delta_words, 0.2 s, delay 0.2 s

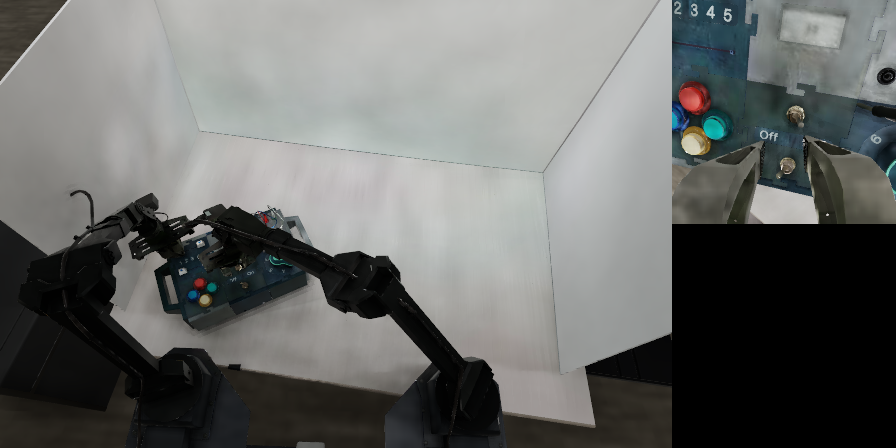R -240 869 383, -16 99 -3, 83 15 54, 29. L -395 892 438, 14 99 8, -89 16 -43, 0. Camera 995, 0 86 51, 100 -1 0

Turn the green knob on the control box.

R right 63 up 30 away 23 tipaway 3 ccw 9 tipright 5 open 29 L right 1 down 6 near 4 tipnear 1
